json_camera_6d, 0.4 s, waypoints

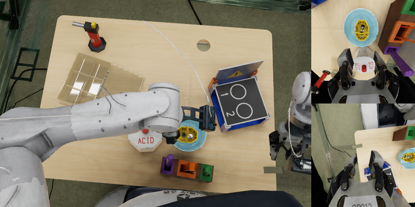R 347 144 873, -9 72 69, -98 -18 5, 36. L 55 78 929, 17 29 94, -4 96 -28, 61. Camera 1030, 0 -29 -96
{"right": {"position": [0.347, 0.144, 0.873], "rotation": [-0.157, 0.676, -0.720, -0.983, -0.177, 0.049], "gripper": 0.036}, "left": {"position": [0.055, 0.078, 0.929], "rotation": [0.985, -0.008, -0.174, -0.042, 0.958, -0.282], "gripper": 0.061}}

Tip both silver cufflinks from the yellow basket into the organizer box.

{"right": {"position": [0.347, 0.144, 0.873], "rotation": [-0.156, 0.677, -0.719, -0.983, -0.175, 0.048], "gripper": 0.036}, "left": {"position": [0.102, 0.082, 0.949], "rotation": [0.997, 0.078, -0.028, -0.083, 0.954, -0.288], "gripper": 0.068}}
